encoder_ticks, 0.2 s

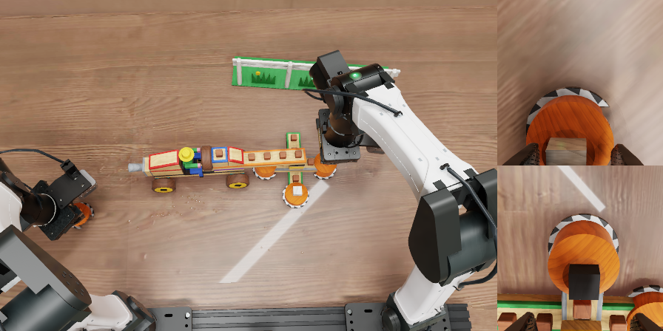R joints 20 107 86 -71 -2 109, 326 -134 109, 0 -1 -100, -100 -2 0, 44. L joints 41 94 54 -49 14 86, 228 396 48, 19 -18 -97, -71 -71 -1, 36. Camera 20 38 903, 33 -1 -94, -2 -100 0
2270,3269,3029,1235,2026,3283,44,2514,3112,2657,1487,2203,3028,36

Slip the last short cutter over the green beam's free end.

2270,3269,3029,1235,2026,3283,44,2518,3117,2663,1485,2198,3027,32
